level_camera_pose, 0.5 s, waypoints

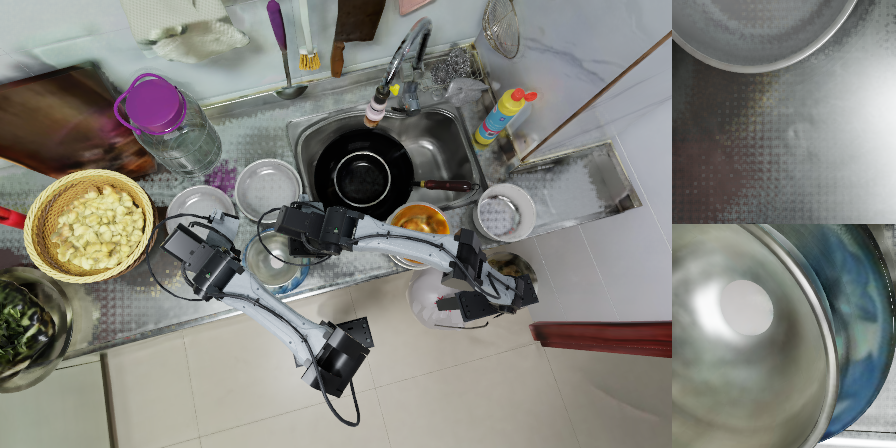R -82 933 165, -37 93 -2, 93 37 6, 26. L -280 872 141, -35 89 29, 90 40 -17, 15. Camera 1085, 0 97 23, 100 0 0
R479733291463593498593537506026 L430718285465589529590540483015

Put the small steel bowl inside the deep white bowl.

R479733290462592496592538506026 L430720282463590524590541483015
